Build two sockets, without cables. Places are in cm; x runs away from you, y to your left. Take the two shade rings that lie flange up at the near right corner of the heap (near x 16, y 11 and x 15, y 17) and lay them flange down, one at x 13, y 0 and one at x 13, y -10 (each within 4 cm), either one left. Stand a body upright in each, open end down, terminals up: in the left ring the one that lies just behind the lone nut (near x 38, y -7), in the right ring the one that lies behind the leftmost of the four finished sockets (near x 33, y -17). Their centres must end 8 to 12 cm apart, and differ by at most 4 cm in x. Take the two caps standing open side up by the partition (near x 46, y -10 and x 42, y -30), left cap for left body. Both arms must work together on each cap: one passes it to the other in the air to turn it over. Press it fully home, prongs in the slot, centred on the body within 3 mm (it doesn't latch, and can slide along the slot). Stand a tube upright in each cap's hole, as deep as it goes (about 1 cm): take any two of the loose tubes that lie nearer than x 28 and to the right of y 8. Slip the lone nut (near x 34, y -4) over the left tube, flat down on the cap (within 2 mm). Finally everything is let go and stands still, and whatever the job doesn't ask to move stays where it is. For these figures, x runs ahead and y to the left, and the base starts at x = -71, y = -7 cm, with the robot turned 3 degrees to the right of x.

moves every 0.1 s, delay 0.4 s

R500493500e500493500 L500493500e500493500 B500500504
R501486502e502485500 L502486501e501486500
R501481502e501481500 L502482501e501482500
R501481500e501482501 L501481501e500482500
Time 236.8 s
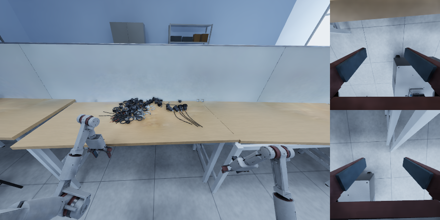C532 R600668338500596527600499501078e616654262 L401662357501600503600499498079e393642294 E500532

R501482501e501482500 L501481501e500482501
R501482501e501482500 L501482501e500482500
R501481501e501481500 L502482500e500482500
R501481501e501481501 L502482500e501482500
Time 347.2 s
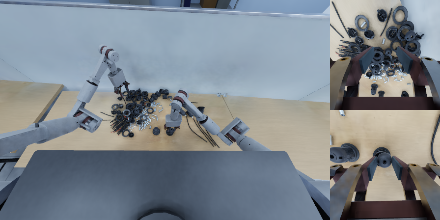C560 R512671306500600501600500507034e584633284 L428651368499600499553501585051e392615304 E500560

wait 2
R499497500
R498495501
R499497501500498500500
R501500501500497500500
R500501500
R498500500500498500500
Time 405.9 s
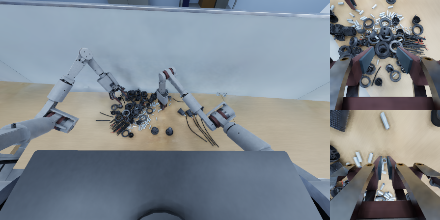C560 R496677353499600498563499423011e559616297 L429650353535591477446499416051e364608300 E500560

R488479456489485508490
R488479456489485509490
R489480457490486509490
R489480458491487509490
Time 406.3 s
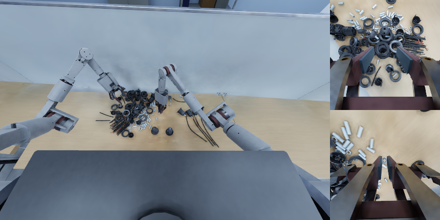C560 R492667338494598483577494436011e559616297 L429650353535591477446499416051e364608300 E500560

R491487466492490507490e501504497
R493493474494492506490e504503499
R497499487497495503490
R499503495
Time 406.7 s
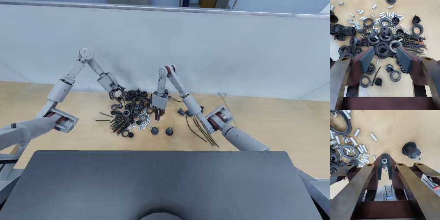C560 R488659319487593466589496456011e557618294 L429650353535591477446499416051e364608300 E500560

R500502498
hold
hold
hold
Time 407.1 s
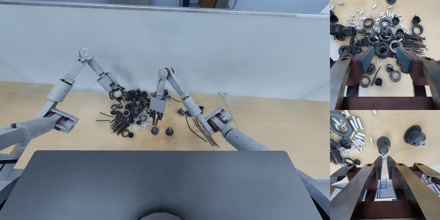C560 R485656310484589458594500465011e557619293 L429650353535591477446499416051e364608300 E500560

R500503502
R499505504
R499507504
R499509503
R499509500e507500504
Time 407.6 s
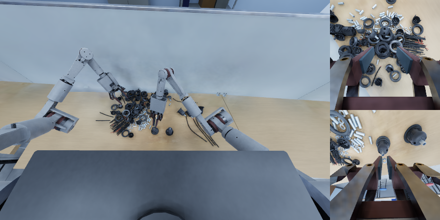C560 R485656310484589457594500465011e557619292 L429650353535591477446499416051e364608300 E500560

R499507498e508501503
R501505498
R500504497
R499502499
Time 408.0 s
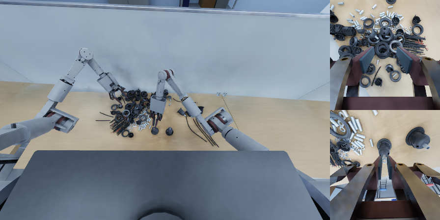C560 R484660311484589457594500465011e558619293 L429650353535591477446499416051e364608300 E500560

hold
hold
hold
hold
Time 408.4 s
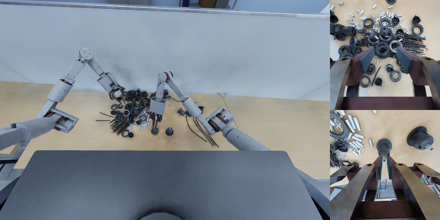C560 R484662310484589457594500465011e559620293 L429650353535591477446499416051e364608300 E500560

R500501499500500500509
R500502499
R499503499
R499503497
R499502497
R499502497e506499504
R499502498503500499500e508500505
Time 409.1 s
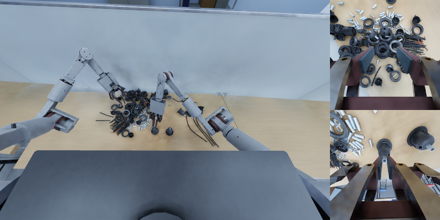C560 R484662310484589457594500465011e559620293 L429650353535591477446499416051e364608300 E500560

R501502500507500498500
R500500498511500496500
R499499497514500494500
R499500497515499494500
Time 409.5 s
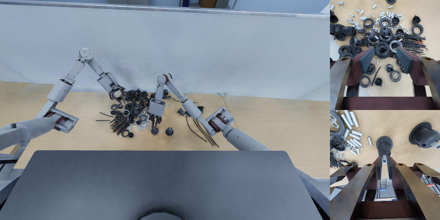C560 R483663308484589458594500465011e560620293 L429650353535591477446499416051e364608300 E500560

R499500498515499495500
R500500499515499495500
R500500499515499494500e499497504
R499501499513500495500e499496504
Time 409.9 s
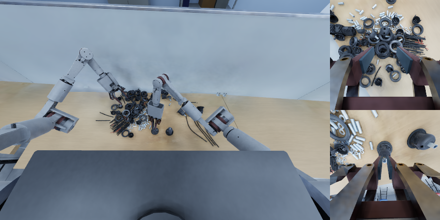C560 R483663309490596474593500464011e561621293 L429650353535591477446499416051e364608300 E500560

R500502500511500496500
R501504500506499498500
R501507500
R501505500
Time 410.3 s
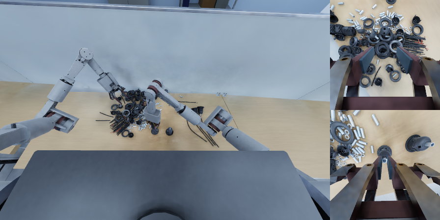C560 R483663308498600496594500465012e560621292 L429650353535591477446499416051e364608300 E500560

R501502500500500500509
hold
hold
hold
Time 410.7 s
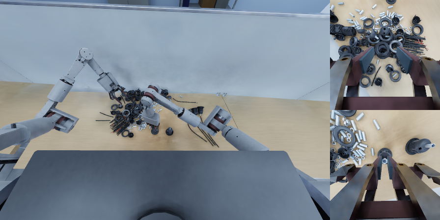C560 R483664309501600504594501465012e560621292 L429650353535591477446499416051e364608300 E500560

hold
R500499499503500498500
R499498499507500497500
R498498499510500497500
R499499499511500496500
R499500498511500496500
